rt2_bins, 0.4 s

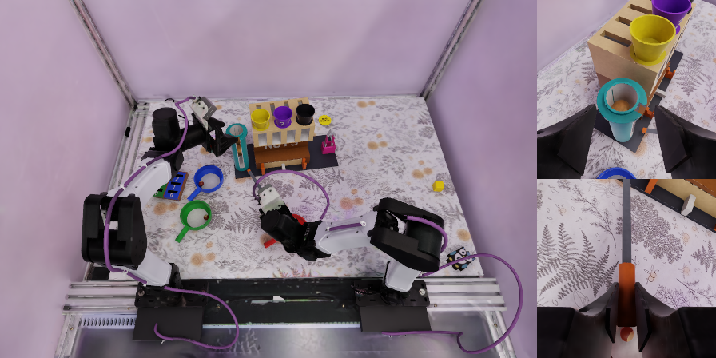R 232 14 65, 81 33 -48, 48 -84 23, 18. L 417 151 226, 59 -79 -19, -80 -60 2, 64. Camera -180 15 967, 50 2 -86, 0 -100 -2

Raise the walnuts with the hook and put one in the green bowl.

0 128 128 128 128 129 128 255 137 122 119 128 128 130 67
